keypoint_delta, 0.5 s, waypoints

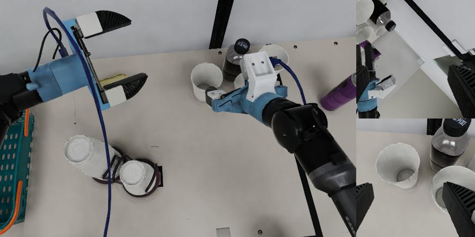R 126 549 267, -25 74 63, 96 11 26, 85. L -91 415 282, 81 24 54, -24 -69 68, 95. Camera 720, -1 95 32, 100 1 0

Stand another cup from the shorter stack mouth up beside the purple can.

R455494456478506459470500507 L501501501469555522532443475
